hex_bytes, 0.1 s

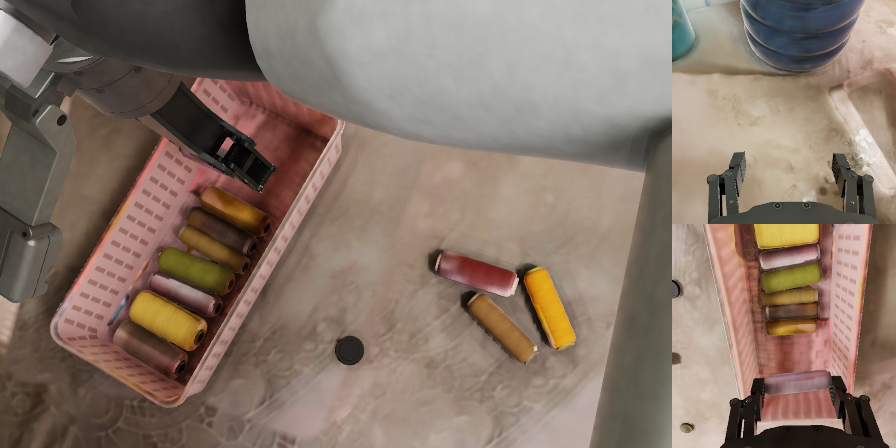R -203 601 196, 1 100 0, -85 0 53, 55. L -587 452 197, 45 60 67, 84 -1 -55, 72. Camera 692, -19 95 23, 98 20 0

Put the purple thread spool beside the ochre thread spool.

7F27FB8C780380486B552800800800800800800000
